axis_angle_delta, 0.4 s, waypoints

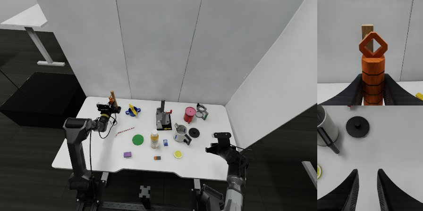R 231 -344 216, 63 4 -78, 13 -99 5, 21. L 520 319 145, 99 -1 -11, -1 -100 0, 22. Camera -116 -43 938, 63 3 -77, 8 -100 3

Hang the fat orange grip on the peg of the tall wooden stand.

right position: -2.3 2.1 0.3; rotation: 0.39 -0.07 0.92 6.8; gripper: 2.1
left position: 0.1 0.5 0.4; rotation: -0.01 -0.86 0.51 1.2; gripper: 0.5
